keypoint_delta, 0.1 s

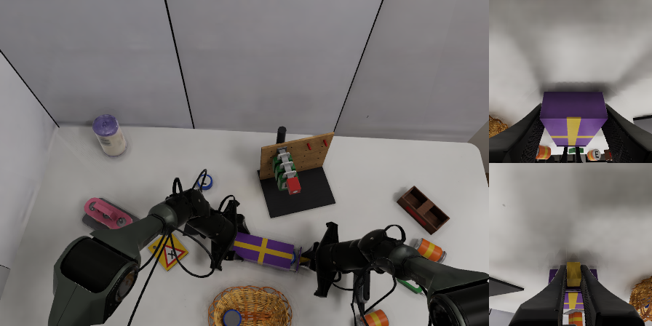R 140 920 220, -49 87 12, -24 0 -97, 14. L -16 922 259, 49 86 -13, 24 1 97, 58. Camera 942, -1 89 46, 100 1 0

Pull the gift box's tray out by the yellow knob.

R540498489495498487502498514 L498500498489500462509500541
